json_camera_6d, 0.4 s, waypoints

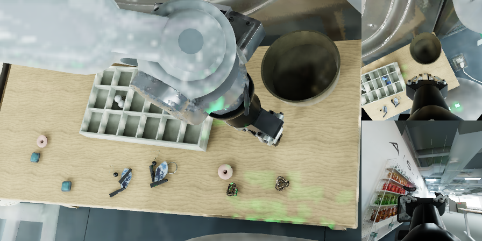R 606 173 -350, 63 -38 -68, 3 88 -47, 98. L 128 25 750, 42 31 86, 76 40 -51, 20. Camera 933, -42 -31 -85
{"right": {"position": [0.606, 0.173, -0.350], "rotation": [-0.779, -0.276, -0.563, 0.025, 0.884, -0.467], "gripper": 0.098}, "left": {"position": [0.128, 0.025, 0.750], "rotation": [0.501, -0.863, 0.070, 0.760, 0.399, -0.513], "gripper": 0.020}}

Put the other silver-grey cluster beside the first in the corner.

{"right": {"position": [0.606, 0.173, -0.350], "rotation": [-0.779, -0.276, -0.563, 0.025, 0.884, -0.467], "gripper": 0.098}, "left": {"position": [0.130, 0.025, 0.750], "rotation": [0.495, -0.866, 0.070, 0.760, 0.392, -0.518], "gripper": 0.002}}
